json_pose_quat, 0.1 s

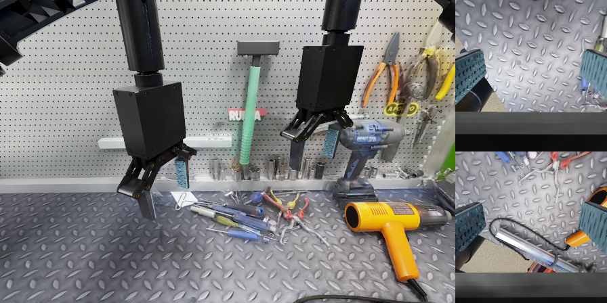R 471 -161 244, 0 0 -100, 52 -86 0, 84. L 413 112 196, 0 0 -100, 91 -42 0, 84. Base. Head 0 26. Camera 100 0 451, 90 1 -44, 1 -100 -1
{"right": {"position": [0.471, -0.161, 0.244], "rotation": [0.002, -0.963, -0.269, 0.002], "gripper": 0.084}, "left": {"position": [0.413, 0.112, 0.196], "rotation": [0.001, -0.842, -0.539, 0.000], "gripper": 0.084}, "base": [0.000, 0.000, 0.000], "head": [0.000, 0.459]}

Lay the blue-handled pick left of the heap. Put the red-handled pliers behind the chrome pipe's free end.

{"right": {"rotation": [0.002, -0.963, -0.269, 0.003]}, "base": [0.009, 0.000, -0.001]}
